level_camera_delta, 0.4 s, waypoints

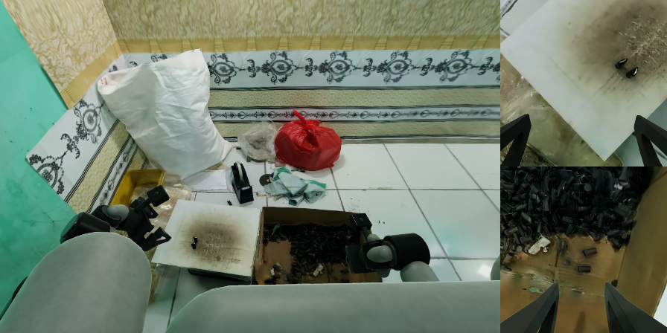R 286 680 301, -3 94 35, 100 -1 10, 39. L -262 611 369, 40 86 33, 60 2 -80, 89. Base. Camera 818, -1 71 70, 100 1 0

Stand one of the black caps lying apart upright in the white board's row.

R500501500500500500499 L538497473498515496500 B500500500
